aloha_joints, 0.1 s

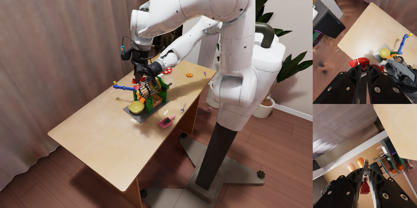R joints 9 -72 -41 -84 -147 36 21, 445 188 309, 11 99 -4, -54 3 -84, 10. L joints -76 -87 89 -103 130 35 51, 393 247 368, 8 18 -98, 66 -74 -8, 11. Camera -54 745 856, 41 -59 -69, -82 -57 0
[-1.331, -1.522, 1.551, -1.800, 2.269, 0.611, 0.890, 0.12, 0.161, -1.257, -0.714, -1.469, -2.573, 0.634, 0.360, 0.11]

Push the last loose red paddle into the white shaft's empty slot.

[-1.337, -1.527, 1.547, -1.816, 2.266, 0.602, 0.887, 0.00, 0.161, -1.257, -0.714, -1.469, -2.573, 0.634, 0.360, 0.00]
